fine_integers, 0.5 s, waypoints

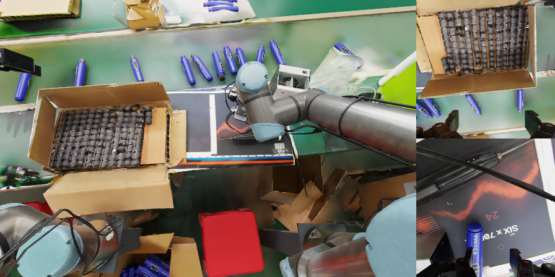R 507 -132 100, 36 -13 -92, 35 94 0, 53. L 378 441 412, 45 2 -89, 0 100 2, 87. Camera 70 8 758, 40 1 -92, 2 -100 0
50735,-13209,9966,4886,27092,-964,5279,37774,44136,41232,28,26748,253,8706

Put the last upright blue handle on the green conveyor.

49736,-15872,8191,5720,26936,-1128,5269,37774,44136,41234,28,26748,253,8703
